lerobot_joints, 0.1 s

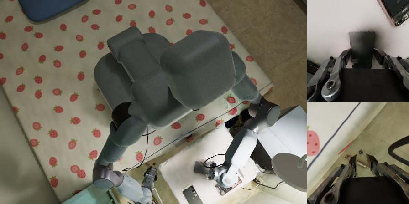R joints -42 49 -32 54 -23 35 -53, 253 -267 48, -28 40 -88, 82 58 0, 29. L joints 8 -68 54 -83 -150 -17 -78, 423 22 252, 0 0 -100, 70 -71 0, 63. Camera 124 -184 1516, -19 12 -98, 54 84 0
{"right_j1.pos": -41.6, "right_j2.pos": 49.1, "right_j3.pos": -31.5, "right_j4.pos": 54.4, "right_j5.pos": -23.2, "right_j6.pos": 35.4, "right_j7.pos": -52.6, "right_grip.pos": 29, "left_j1.pos": 8.3, "left_j2.pos": -68.3, "left_j3.pos": 53.5, "left_j4.pos": -83.0, "left_j5.pos": -150.3, "left_j6.pos": -16.7, "left_j7.pos": -78.3, "left_grip.pos": 63}

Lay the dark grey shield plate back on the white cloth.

{"right_j1.pos": -41.6, "right_j2.pos": 49.1, "right_j3.pos": -31.5, "right_j4.pos": 54.4, "right_j5.pos": -23.2, "right_j6.pos": 35.4, "right_j7.pos": -52.6, "right_grip.pos": 30, "left_j1.pos": 8.2, "left_j2.pos": -68.3, "left_j3.pos": 53.6, "left_j4.pos": -83.0, "left_j5.pos": -150.3, "left_j6.pos": -16.8, "left_j7.pos": -78.2, "left_grip.pos": 43}
